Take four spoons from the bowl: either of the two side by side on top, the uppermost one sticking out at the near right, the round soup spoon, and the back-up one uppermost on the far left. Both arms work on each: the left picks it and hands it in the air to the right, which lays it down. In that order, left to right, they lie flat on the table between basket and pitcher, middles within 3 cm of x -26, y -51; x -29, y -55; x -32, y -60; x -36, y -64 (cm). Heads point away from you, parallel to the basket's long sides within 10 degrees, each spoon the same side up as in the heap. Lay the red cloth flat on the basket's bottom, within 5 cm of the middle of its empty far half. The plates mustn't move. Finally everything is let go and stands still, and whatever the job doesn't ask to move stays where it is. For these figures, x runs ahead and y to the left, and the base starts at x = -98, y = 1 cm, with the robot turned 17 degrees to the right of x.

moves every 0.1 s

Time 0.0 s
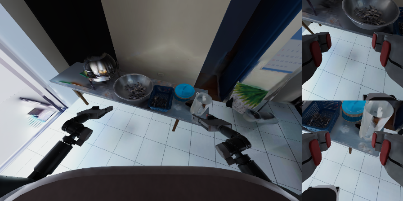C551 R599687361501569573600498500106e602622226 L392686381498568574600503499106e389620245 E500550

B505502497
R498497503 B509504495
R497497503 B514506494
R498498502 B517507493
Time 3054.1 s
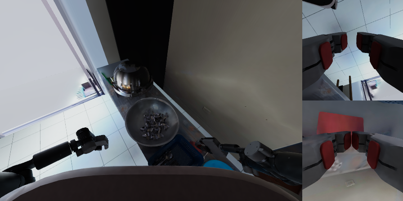C550 R608754325475591533438459567014e620611261 L395737314490599507403491479027e376615258 E500550

Re503516471
R494500497e517508476 L500500500500501500507
R493501494e526500486
R497502493e504500495
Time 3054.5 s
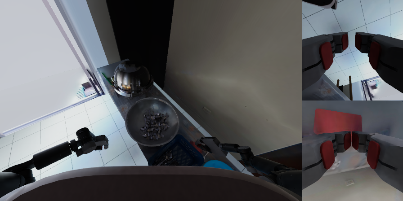C550 R608754325475591533438459567014e625615254 L395737314490599507403492479028e376615258 E500550

R499502494e505499497 L500499500500500500507
R497499502e495501499
Re504499498
R497499500e495501499 L500500500500500500506
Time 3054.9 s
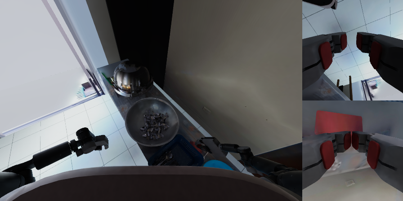C550 R607754325475591533438459567014e625615254 L395737314490599507403492479032e376615258 E500550

R497499498e503499499 L500499500500500500506
Re495501499
R502501496e504499498
R498500500e495501499 L500500500500500500508
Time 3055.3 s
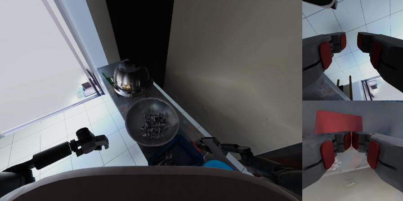C550 R607754325475591533438459567014e625615254 L395737315490599507403492479032e376615258 E500550

R501500496e504499497
Re495501499
R501501496e504499498 L500499500500500500507
R501500502e497500499
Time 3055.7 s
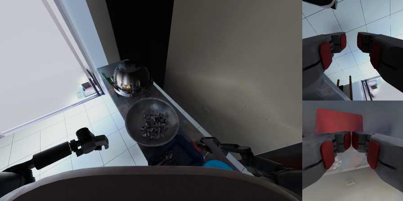C550 R608754326475591533439458567014e625615254 L395737315490599507403492479033e376615258 E500550

R498500497e504499499
Re496501498 L500499500500500500505
R501502493e503499498 L500499500500500500507
Re496501499
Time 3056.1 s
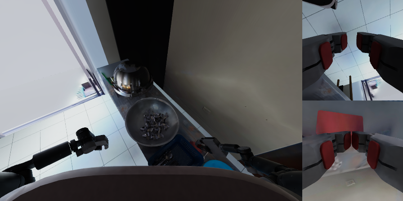C550 R608754325475591533438459567014e625615253 L395737315490599507403492479027e376615258 E500550

R499500497e504499499
R496499502e495501500 L500500500500500500508
R499500497e504499499
R495499501e495501500
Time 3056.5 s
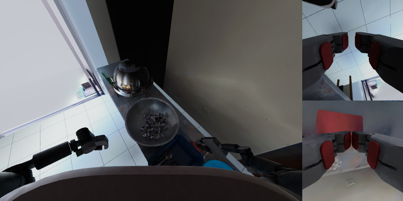C550 R608754325475591533438459567014e625615253 L395737315490599507403492479028e376615258 E500550

R497502494e503499498 L500499500500500500506
R498500501e495501500
R500500497e505499498
R496499500e496501499 L500500500500500500505
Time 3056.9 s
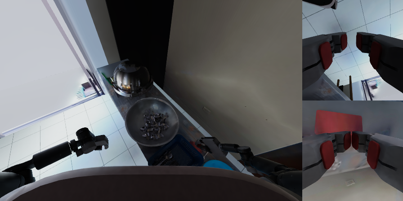C550 R607754325475591533438459567014e625615254 L395737315490599507403492479031e376615258 E500550

R500501497e504499499 L500500500500500500506
R498501500e495501500
R497501494e504499498
R503497506e496501498 L500499500500500500506
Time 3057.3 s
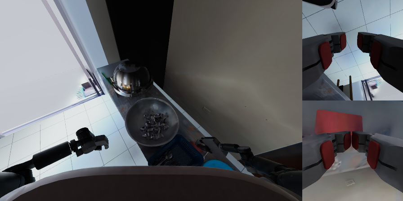C550 R608754326475591533438459567014e625615254 L395737315490599507403492479031e376615258 E500550

R500500497e504499499
R496500499e495501499
R500501495e504499498 L500500500500500500509
R497500499e496501499
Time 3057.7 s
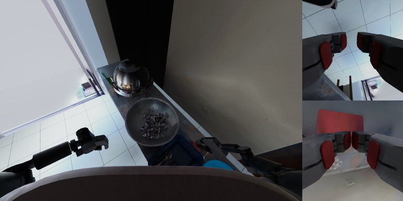C550 R608754326475591533439459567014e625615253 L395737314490599507403492479032e376615258 E500550

R498501497e504499499
R495499501e495501500 L500499500500500500507
R499499498e504499498
R498501499e496501500
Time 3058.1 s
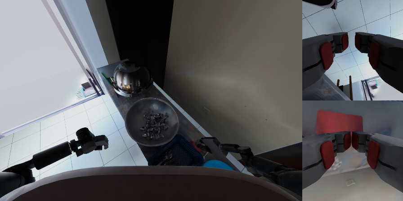C550 R607754325475591533438459567014e625615253 L395737314490599507403491479028e376615258 E500550

R500502494e504499498 L500499500500500500506
R498499501e495501499
R502501496e504499498
Re495501499
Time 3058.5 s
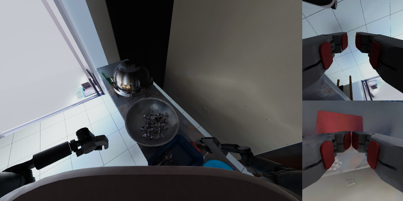C550 R607754326475591533439458567014e625615254 L395737314490599507403491479025e376615258 E500550

R501502494e504499497 L500500499500500500506
R501497505e496501499
R499501496e504499498
R498501499e495501500 L500499500500500500507
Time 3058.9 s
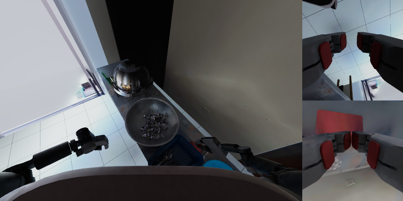C550 R607754326475591533439458567014e625615254 L395737315490599507403491479032e376615258 E500550

R500501496e504499497
R497500500e495501499
R499501495e504499497 L500500500500500500506
R497500499e495501498
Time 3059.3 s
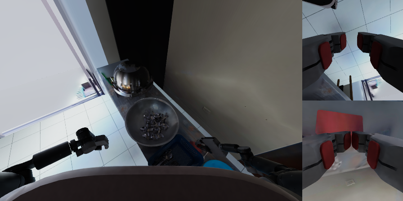C550 R608754325475591533438459567014e625615254 L395737315490599507403492479030e376615258 E500550

R500501496e504499498
R497499503e496501500 L500499500500500500505
R497501495e504499497 L499499500499500500507
R498499501e496501498
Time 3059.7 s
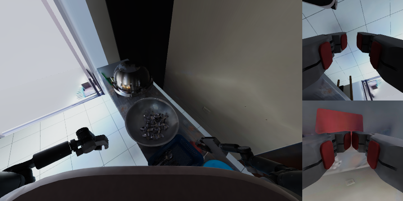C550 R608754326475591533438459567014e625615254 L395737315490599507402492480026e376615259 E500550

R498500496e503499498
R498500499e495501499 L501500500500500500509
R500501496
R499499502
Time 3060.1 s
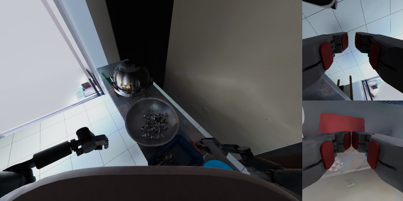C550 R607754325475591532438459567014e623615254 L395737315490599507402492480028e377615259 E500550

R499499500 L500499500500500500506
R498500499
R498500498
L500499500500500500506
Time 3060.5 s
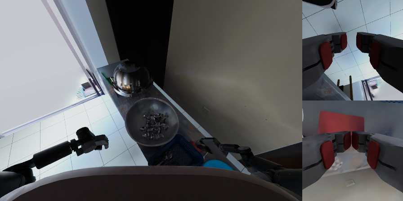C550 R607754325475591533438459567014e623615254 L395737315490599507402491480031e377615259 E500550

L500499500500500500505
hold
L499500500500500500505
L500500500500500500508
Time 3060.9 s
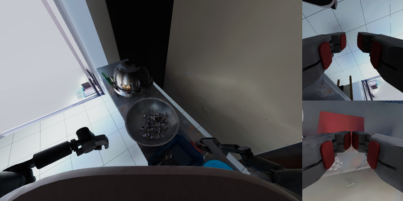C550 R607754325475591532438459567014e623615253 L395737315490599507402491480034e377615259 E500550

hold
hold
L500499500500500500507
hold
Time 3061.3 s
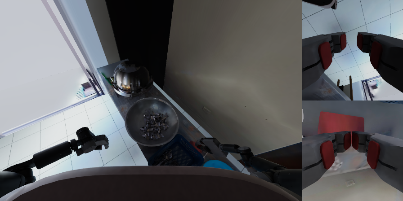C550 R607754325475591532438459567014e623615253 L395737315490599507402491480029e377615259 E500550

hold
L500500500500500500505
L500500500500500500506
hold
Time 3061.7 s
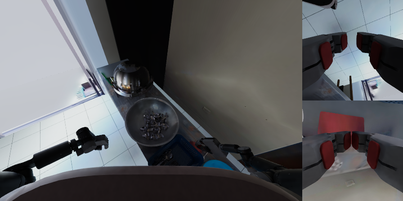C550 R607754325475591532438459567014e623615253 L395737315490599507402491480026e377615259 E500550

hold
L500499500500500500508
hold
hold
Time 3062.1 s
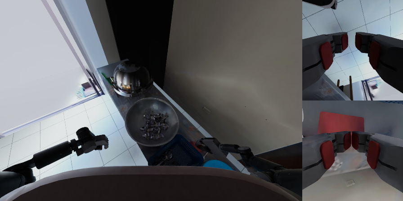C550 R607754325475591532438459567014e623615253 L395737315490599507402491480024e377615259 E500550

L500500499500500500506
L499499500500500500506
hold
hold
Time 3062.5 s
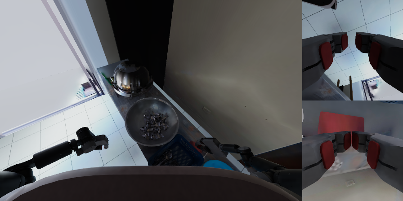C550 R607754325475591532438459567014e623615253 L395737315490599507402491480029e377615259 E500550

L500500499500500500506
hold
hold
L500499500500500500508
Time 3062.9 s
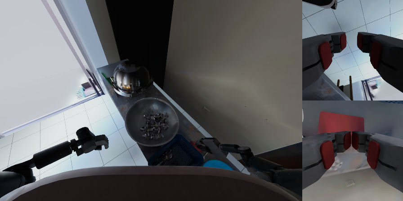C550 R607754325475591532438459567014e623615253 L395737315490599507402491480033e377615259 E500550

hold
hold
L500500500500500500506
hold
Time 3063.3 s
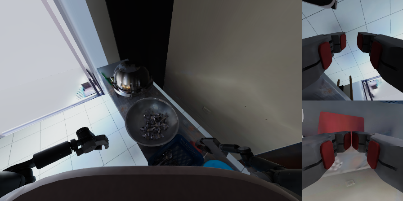C550 R607754325475591532438459567014e623615253 L395737315490599507402492480030e377615259 E500550

hold
Re513497498
Re500500499 L500499500500500500507
R500502494499497498500e505498499
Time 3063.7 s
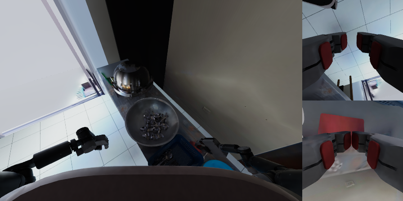C550 R607755324474591532437459566014e623615253 L395737315490599507402492480030e377615259 E500550

R504502498e498500499
R503502494e506498498 L500500500500500500507
R498499502e496500500
R500500496e504499499
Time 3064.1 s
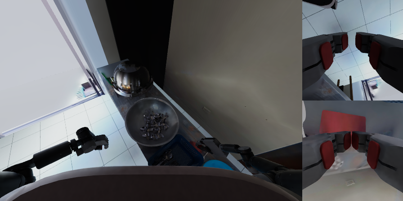C550 R608754325476591532437460567014e624615253 L395737315490599507402492480026e377615259 E500550

R497498504e496500501 L500499500500500500506
R498501496e504498500 L499499500500500500506
R495498503e496500501
R498499498e503499499
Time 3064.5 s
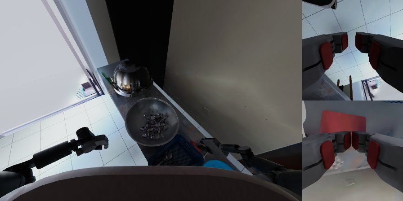C550 R608754325476591532437460567014e624615253 L395737315490599507402491480029e376615259 E500550

R496499503e496500502 L500499500500500500508
R498500498e504498501
R495498502e495500501
R499500498e504498500 L500500500500500500507
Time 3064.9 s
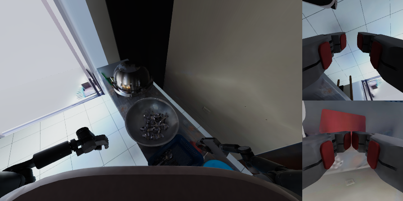C550 R609754325476592532437460566014e624615253 L395737315490599507402491480033e376615259 E500550

R495500501e495500502
R498500497e505498500
R494498502e496500501 L500499500500500500506
R498500497e504498500 L500499500500500500505
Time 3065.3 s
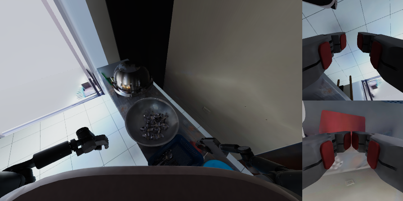C550 R608754325476591532437460566014e624615253 L395737315490599507402491480031e376615259 E500550

R497500502e495500502
R500500497e503499500
R497498503e496500500 L500500500500500500508
Re505498500
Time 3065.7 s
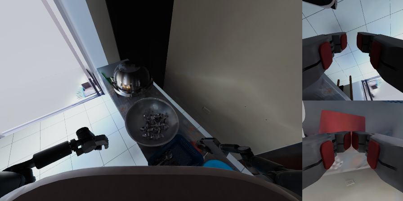C550 R608754325476591533437460567014e624615253 L395737315490599507402491480027e376615259 E500550

R500498504e496500502
R499500497e503498500 L500499500500500500509
R499498504e496500501
R498500497e504498500
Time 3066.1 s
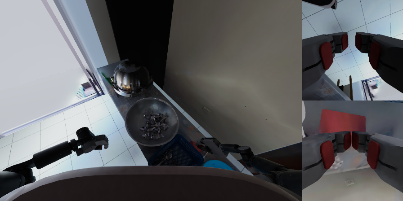C550 R608754325476591532437460566014e624615253 L395737315490599507402491480028e376615259 E500550

R495499501e495500502 L500500500500500500506
R499500498e504498500
R496499502e495500502
R498501497e504499500
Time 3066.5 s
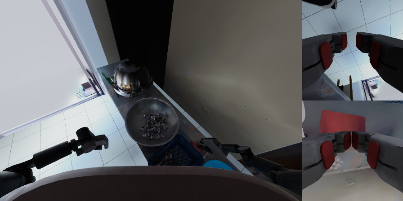C550 R608755324476592532436460566014e624615253 L395737315490599507402491480028e376615259 E500550

R497499502e496500501 L500499500500500500506
R500500497e505498499
R498499502e495500501
R501500498e504498500 L500499500500500500509
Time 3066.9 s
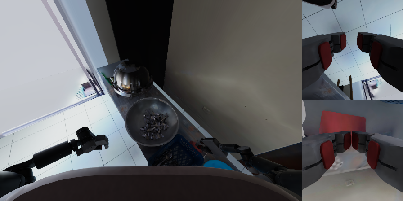C550 R607754325475591532437460566014e624615253 L395737315490599507402491480032e376615259 E500550

R498499502e496500500
R501500497e504498499
R497499502e495501501 L500500500500500500509
Re504498500
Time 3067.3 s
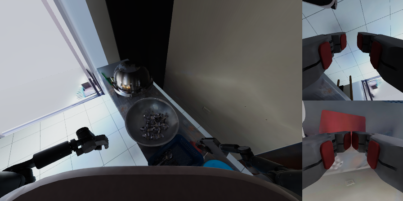C550 R608754325476591532437460567014e624615253 L395737315490599507402491480028e376615259 E500550

R497499502e495500500
R500500498e504498499 L500499500500500500507
R497497505e496500501
R498500497e504499499
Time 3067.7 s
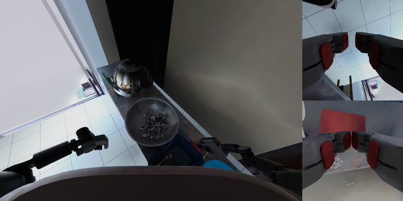C550 R608754325476591532437460566014e624615253 L395737315490599507402491480027e376615259 E500550

R495500500e495501501 L500500499500500500506
R499500498e504499499
R496498502e495500501
Re504499499
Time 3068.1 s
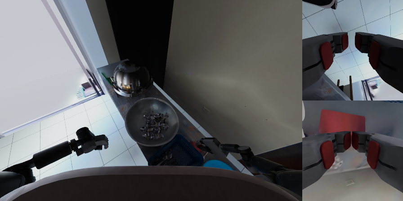C550 R608754325476591532437460566014e624615253 L395737315490599507402491480028e376615259 E500550

R497499501e495500501 L500499500500500500509
Re504498500
R496499503e495500502
Re504498500 L500500500500500500506
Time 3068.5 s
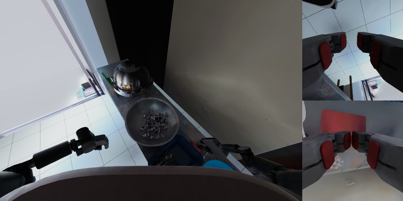C550 R608754325476591533437459567014e624615253 L395737315490599507402492480033e376615259 E500550

R500496507501503502500e496500501 L500500500500500500505
R499500498e503499499
R498499503e496501500 L500499500500500500506
R499501495e505499498 L500499500500500500505
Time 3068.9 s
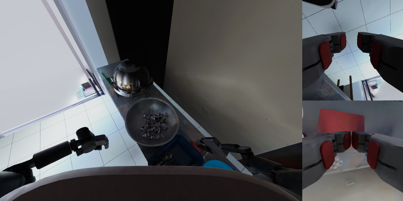C550 R608754325475591533437459566014e624615254 L395737315490599507402492480034e376615259 E500550

R496501498e495501499
R499502494e504499498 L500500500500500500505
R499501497e496501498 L500499500500500500507
R500500497e504499498
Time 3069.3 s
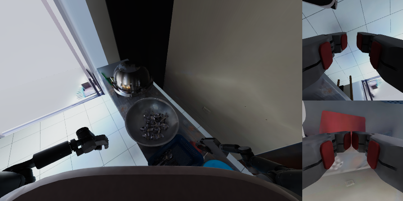C550 R608754325475591532437459566014e624615254 L395737315490599507402492480027e376615259 E500550

R497499502e495501499
L500500500500500500508
R497500500
hold
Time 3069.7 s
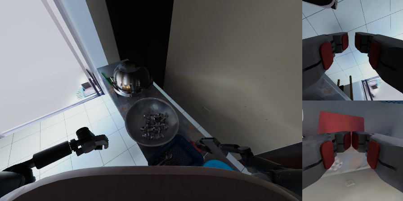C550 R607755325475591532438459567014e623615254 L395737315490599507402492480028e376615259 E500550

L500499500500500500509
hold
hold
L500500500500500500506
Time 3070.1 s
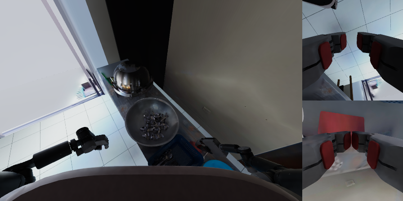C550 R607755325475591532438459567014e623615254 L395737315490599507402492480033e376615259 E500550

L500500500500500500506
hold
hold
L500499500500499500507
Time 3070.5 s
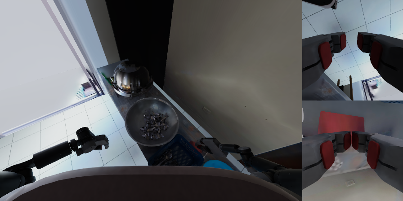C550 R607755325475591532438459567014e623615254 L395737315490599507402492480034e376615259 E500550

hold
hold
L500499500500500500508
hold
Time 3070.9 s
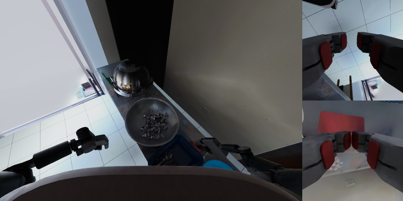C550 R607755325475591532438459567014e623615254 L396737315490599507403492479027e376615259 E500550

hold
L500500500500500500507
hold
hold
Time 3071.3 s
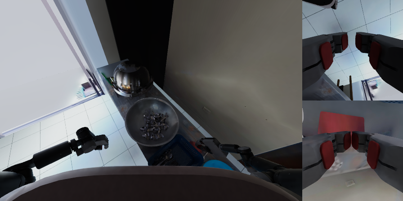C550 R607755325475591532438459567014e623615254 L396737315490599507403492479028e377615259 E500550

L500499500500500500505
L500500500500500500506
hold
hold
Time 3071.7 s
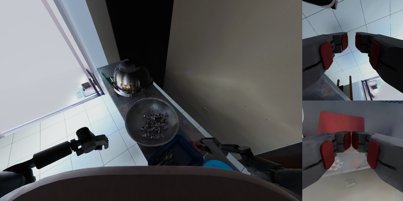C550 R607755325475591532438459567014e623615254 L395737315490599507403492479029e377615259 E500550

L500499500500500500507
hold
hold
L500499500500500500506
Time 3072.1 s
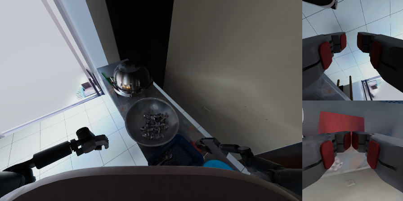C550 R607755325475591532438459567014e623615254 L395737315490599507403492479033e377615259 E500550

hold
hold
L499500500500500500505
L500500500500500500507
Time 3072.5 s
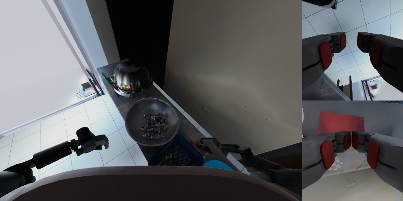C550 R607755325475591532438459567014e623615254 L395737315490599507403492479034e377615259 E500550

hold
hold
L500499500500500500508
hold
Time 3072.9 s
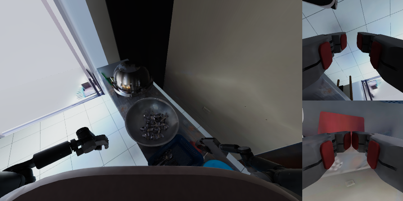C550 R607755325475591532438459567014e623615254 L395737315490599507403492479027e377615259 E500550

hold
L500500500500500500507
hold
hold
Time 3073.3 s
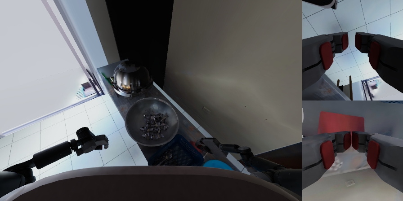C550 R607755325475591532438459567014e623615254 L395737315490599507403492479027e377615259 E500550

L499499500500500500506
hold
hold
L500500500500500500506
